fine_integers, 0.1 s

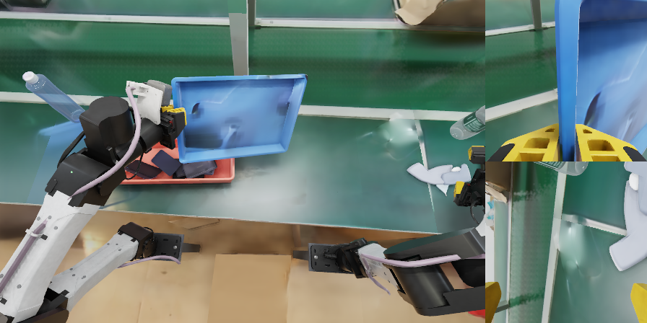R 244 -574 184, 77 -19 -60, -63 -14 -76, 93. L 299 169 313, 80 -41 -43, -40 -91 11, 7. Camera 5 -7 800, 34 4 -94, 6 -100 -2
24389,-57356,18391,-17936,17080,-10686,9328,29891,16940,31304,23894,-4184,14560,730

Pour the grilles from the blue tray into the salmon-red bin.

24411,-57335,18375,-17926,17085,-10665,9398,30601,14564,31234,23960,-2432,13833,0
